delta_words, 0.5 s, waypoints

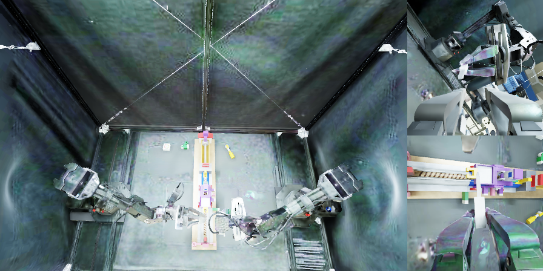R 112 973 131, -46 83 31, -4 -37 93, 11. L 21 961 112, 100 -1 -1, -1 -86 -50, 26. Camera 1216, 2 89 45, 100 -2 0

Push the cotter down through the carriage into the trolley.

R right 4 down 68 away 70 tipnear 17 tipright 3 close 11 L open 1
